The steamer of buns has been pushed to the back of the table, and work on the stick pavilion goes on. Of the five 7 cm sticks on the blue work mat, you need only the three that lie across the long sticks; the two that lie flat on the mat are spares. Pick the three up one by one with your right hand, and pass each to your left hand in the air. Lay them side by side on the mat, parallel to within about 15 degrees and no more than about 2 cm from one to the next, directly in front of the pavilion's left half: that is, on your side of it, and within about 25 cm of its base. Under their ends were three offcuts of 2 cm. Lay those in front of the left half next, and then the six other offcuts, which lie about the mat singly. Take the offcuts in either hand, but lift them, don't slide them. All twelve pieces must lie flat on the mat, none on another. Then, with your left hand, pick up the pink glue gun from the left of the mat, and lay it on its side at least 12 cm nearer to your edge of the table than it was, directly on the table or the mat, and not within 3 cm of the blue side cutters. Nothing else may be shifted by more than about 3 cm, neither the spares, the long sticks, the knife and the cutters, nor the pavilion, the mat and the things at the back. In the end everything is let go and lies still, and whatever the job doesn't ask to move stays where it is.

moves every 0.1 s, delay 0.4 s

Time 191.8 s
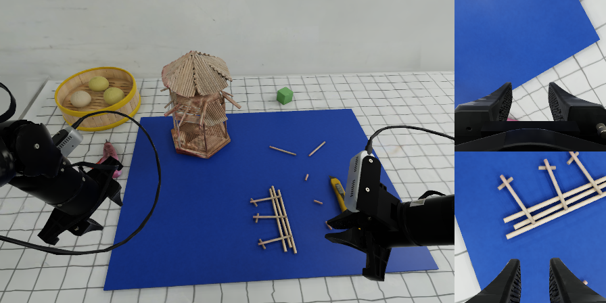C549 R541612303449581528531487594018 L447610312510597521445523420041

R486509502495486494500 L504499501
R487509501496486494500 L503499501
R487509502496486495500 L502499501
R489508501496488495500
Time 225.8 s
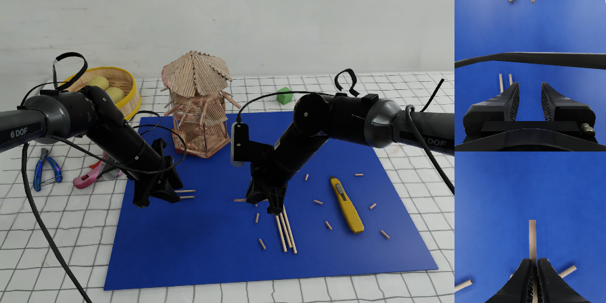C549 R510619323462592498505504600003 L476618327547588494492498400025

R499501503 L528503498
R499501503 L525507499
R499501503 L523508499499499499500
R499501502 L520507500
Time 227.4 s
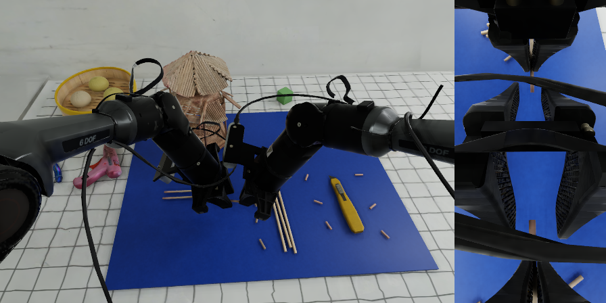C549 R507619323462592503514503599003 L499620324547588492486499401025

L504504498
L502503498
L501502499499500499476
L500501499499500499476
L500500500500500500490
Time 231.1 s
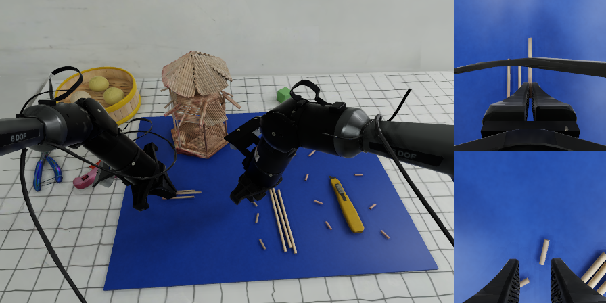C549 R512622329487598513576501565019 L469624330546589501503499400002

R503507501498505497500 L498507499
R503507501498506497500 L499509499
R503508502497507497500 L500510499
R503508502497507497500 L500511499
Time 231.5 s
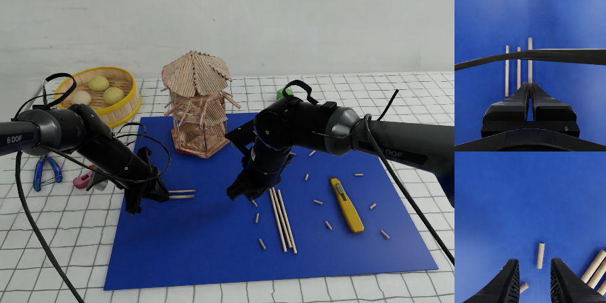C549 R512623330490599512581501558019 L466627330545589501504500400002

R502507501498505497500 L500508499
R503506500498503497500 L500505499
R503505500499502498500 L500502499
R502505500
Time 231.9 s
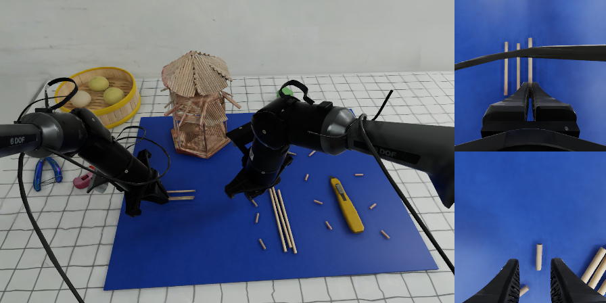C549 R512624331491599511584501554019 L465629330545589501504500400002

R502505500
R502505500
R501503500
hold
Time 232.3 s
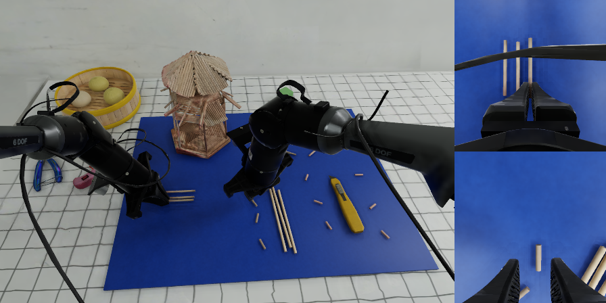C549 R512624331492599510586501551019 L465630330546589501504499400002

L500500500500500500514
L500500500499500500509
hold
hold
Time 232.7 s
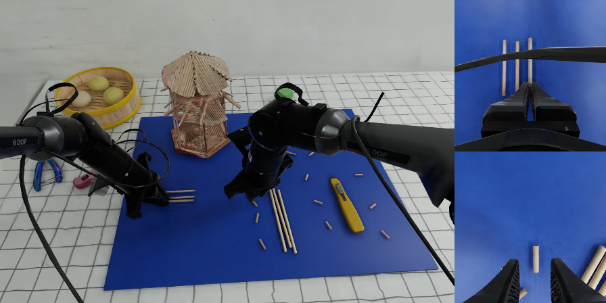C549 R513626331494599510586500550019 L465631330546589501504499400002

hold
hold
hold
hold
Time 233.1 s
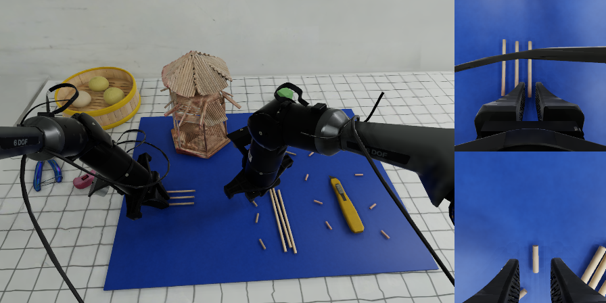C549 R512626331494599510586500550019 L465631330546589501504499400011

hold
hold
hold
hold
R500508500 L497497500
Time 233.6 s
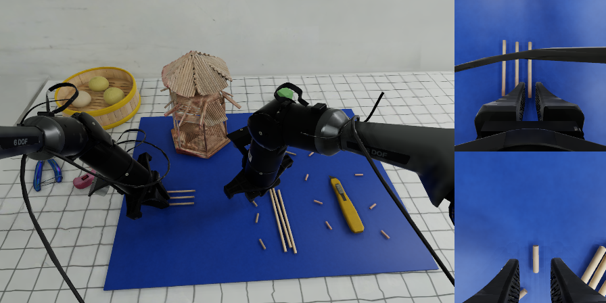C549 R512626331494599510586500550019 L466631330546589501504499400011

R500516500 L494494500
R501521499 L489486498
R500523500 L485480497
R499515501 L486476494502503500519
R499508501 L488476491502504500519
R499503501 L493482490501505501510
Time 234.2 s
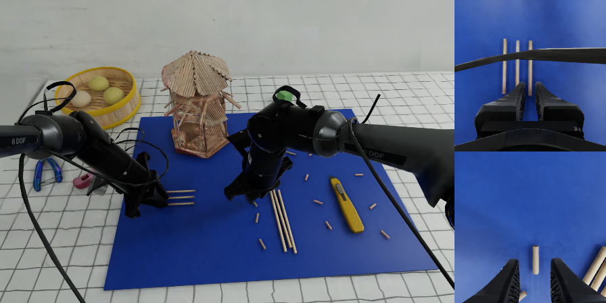C549 R513628330495599509586500550019 L465630330547588500505498400011

R499502501 L497487491501505501500
R499502501 L499492494501504501500
R499502501 L499495497502503500500
R499502501 L500496499
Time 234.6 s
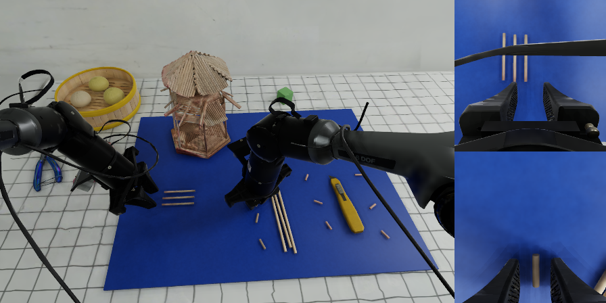C549 R513632330495600508587500550019 L460624328547588499504497400029

L500497499
R500502500500501500481 L500497499
R500502500500501499481 L500497499
R502502499499501499495 L500498499
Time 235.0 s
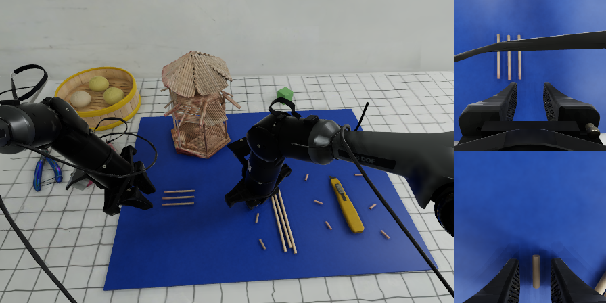C549 R513632330495599509586500550019 L460622326547588498501497400030

R503502499
R503501500
R502501499
R502495499
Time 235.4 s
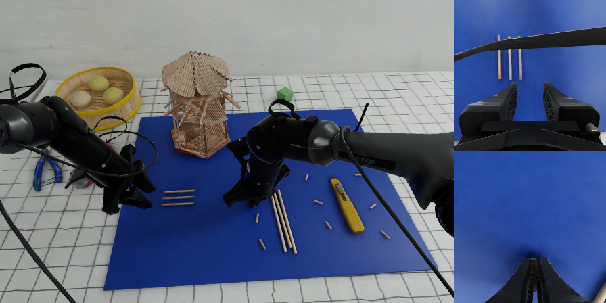C549 R512632330494599510587500550003 L460621326547588499500499400030

R501489499
R501486500
R500483501
R499482502
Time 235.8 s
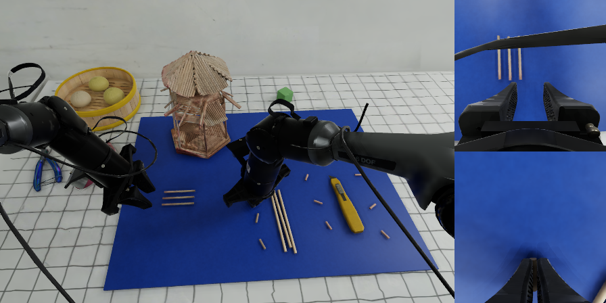C549 R512632330494599510587500550003 L460621326547588499499499400030

R498481502
R498479503
R497477503
R497476503502500502498
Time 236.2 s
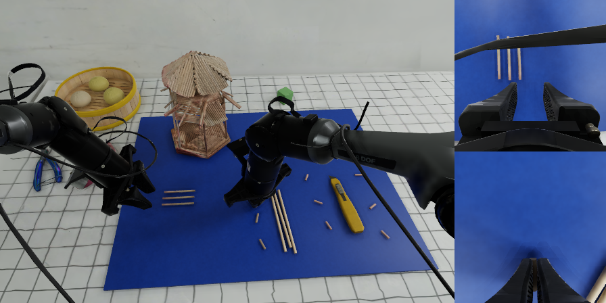C549 R513631330496600508587500550003 L460621326547588498499499400030

R497479503502500502498
R497482503502500502498
R497484503502500502498
R497485503502500502498
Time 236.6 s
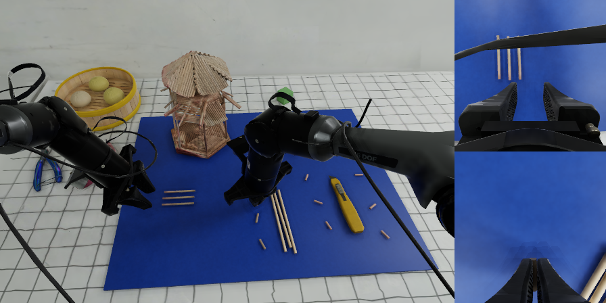C549 R513629330497600507587499549003 L460621326547588498499499400030

R497486502502500502498
R497486502502500503498
R498488502502500502498
R498492502
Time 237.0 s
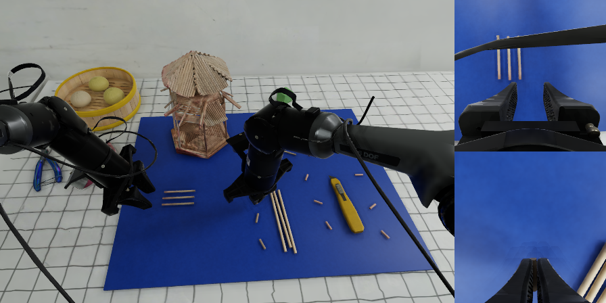C549 R513628330497600507587499549003 L460621326547588498499499400030

R499497501
hold
hold
hold
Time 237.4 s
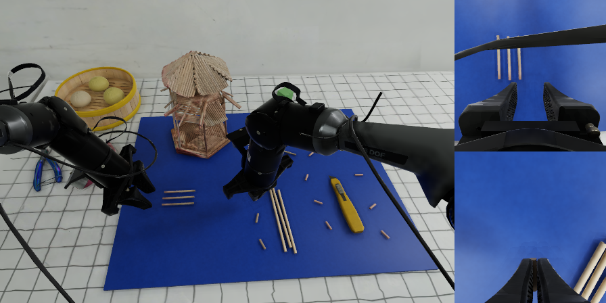C549 R512625330495599509587500549003 L460621326547588498499499400030

R491499498501498501498 L496499498500505502540
R481498496503496502498 L491498497500510504540
R469497495505493503498 L486497495503516506525
R460498493506491504498 L482496496506519507506
R456499494506491504498 L480496495508521508500
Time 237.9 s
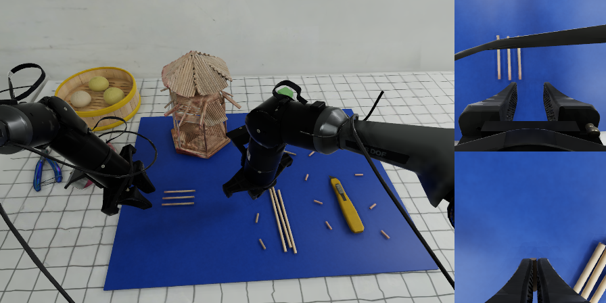C549 R512625331495599509587500549003 L460621326546589498499499400037

R455502495507491504498 L479494496509522509500
R455503495507491504498 L479494496509522510500
R455503496507491505498 L479495495508522510500
R455503496506491505498 L478495495507522510500
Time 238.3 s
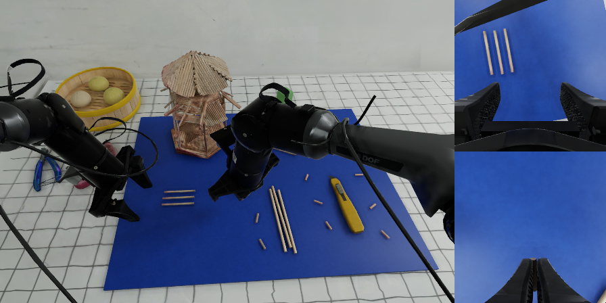C549 R503622328491599513583500556003 L456620324541591494483501402069

R454503496506491505498 L478496493506523510500
R454505495506491506498 L478496492506523510500
R454507494507490506498 L478497492505523509500
R458515495506491505498 L478497493505523509500
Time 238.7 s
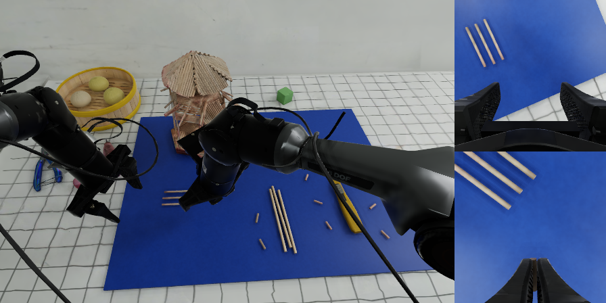C549 R489621326484597518577500564003 L449618322530595494459508409069

R461523497506492504498 L477496494504523509500
R475527499504495503498 L477496494504524509500
R486528501503497502498 L477496494504524509500
R493519502 L477496493503524508500
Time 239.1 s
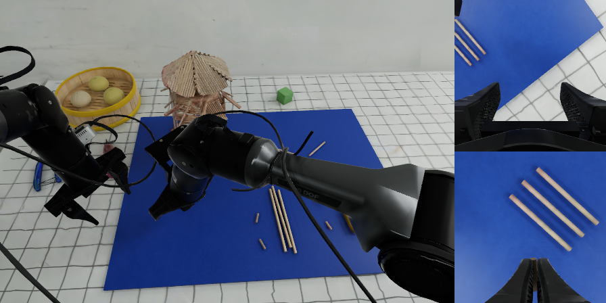C549 R473621323475594522569501572003 L442617320519598495434509425069

R497513502 L477496494503524507500
R498510501 L477496495502524506500
R498509501 L477496495502525505500
R498509501 L477495495502525504500
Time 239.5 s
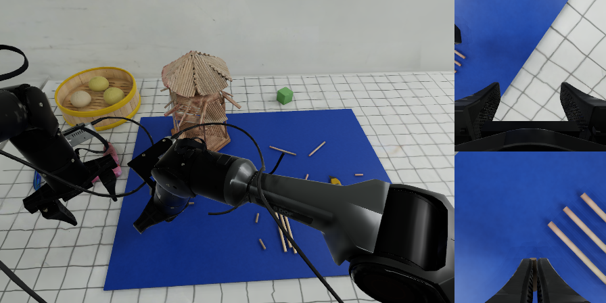C549 R467627322472593524566501575003 L436615318510599495418506442069

R498509501 L477495494502525503500
R499507500 L478495494504525502500
R500505500 L478496494506525502500
R499502499 L479496495508524502500
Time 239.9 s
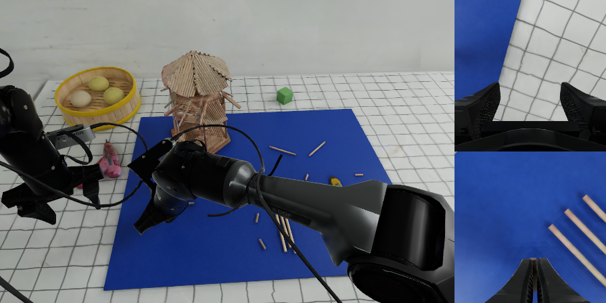C549 R467628323471593524566501575003 L428614316503600496405502470069

L481496498508522501500
L486497501507517501500
L489497502506514500500
L492498502506512499500
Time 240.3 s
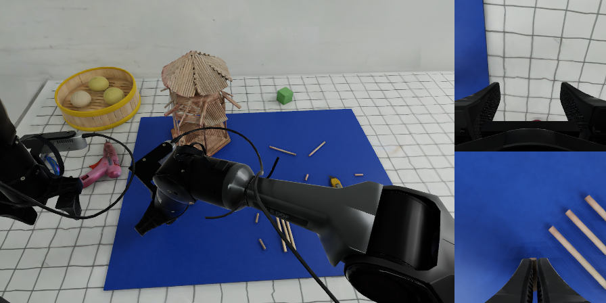C549 R467630323472593524566500575003 L422612312502600499400502493069

L492498501505511499500
L493498502505510499500
L495498503504507499500
L495498503505507499500
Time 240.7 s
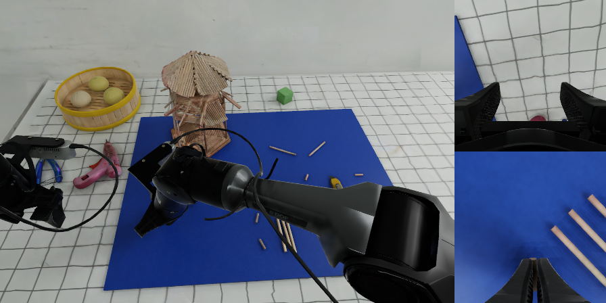C549 R467630323472593524566500575003 L417611311502600504401501513069

L494498502505508499500
L495498503504507499500
L497499504503504499500
L499499504
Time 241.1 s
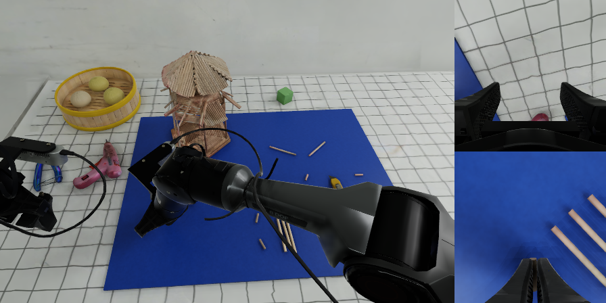C549 R467630323472593524566500575003 L414611310504600507403502524069

L500499504
L500499504
L501499504
L500499504
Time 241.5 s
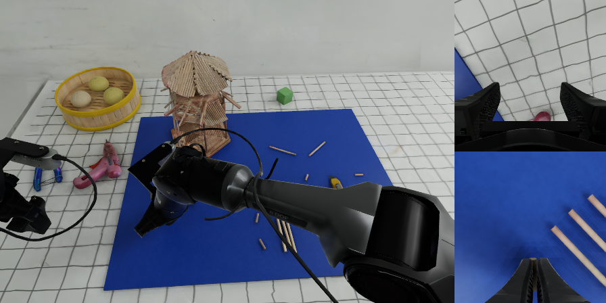C549 R467630323472593524566500575003 L413611310505599509405502530069

L500499503
L500499502
hold
hold
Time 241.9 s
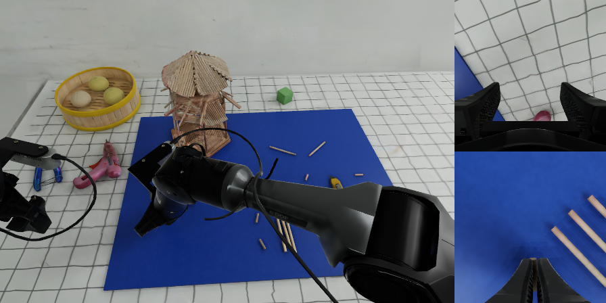C549 R467630323472593524566500575003 L413611310506599510405503530069

R501501500500500500514
R501500500500500500508
hold
hold
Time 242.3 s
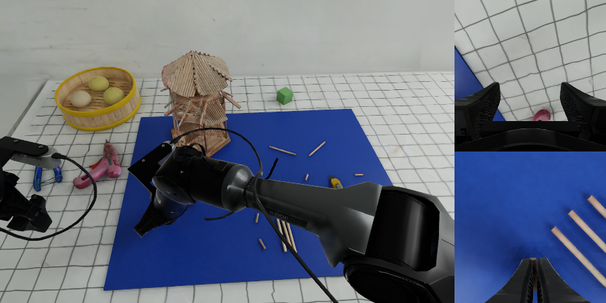C549 R467630323472593525566500575003 L413611310506599511405503530069

hold
hold
hold
R501491500
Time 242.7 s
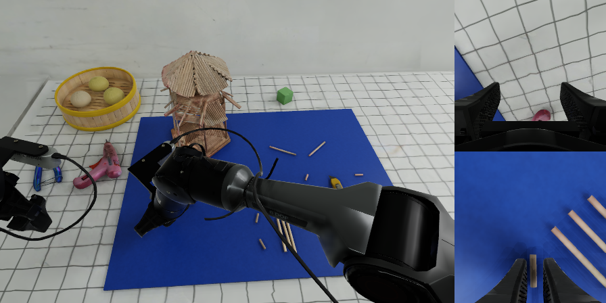C549 R467630323472593525566500575010 L413610310506599511405503530069

R501482500
R513478496498503498500
R524475493496506496500
R534482489494509494512
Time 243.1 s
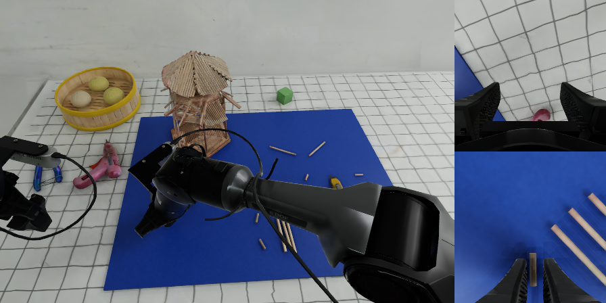C549 R467631323472593524566500575010 L413610310506599511405502530069

R540492487492511492512
R543499487492511492506
R544502488492511492500
R544502489492512493500
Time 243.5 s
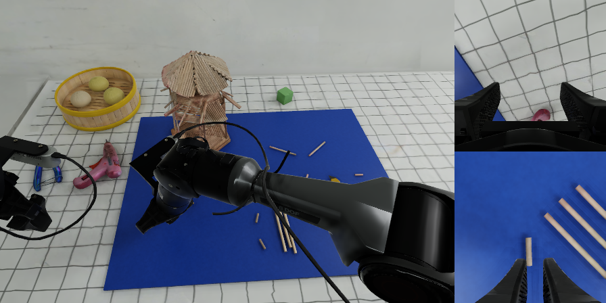C549 R471624320475594523568500573016 L413610310506599511405502530069

R543502489492512493500
R543502488491512493500
R543503487491512493500
R543503485490512494500
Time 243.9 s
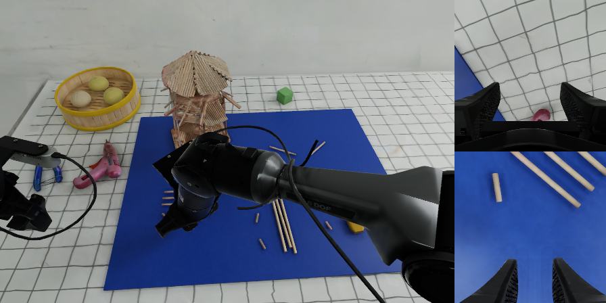C549 R484624316485597518576500565022 L413610310506599511405502530069

R540503485490512495500
R529501489492509497500
R525500490493508497500
R523500490493507497500
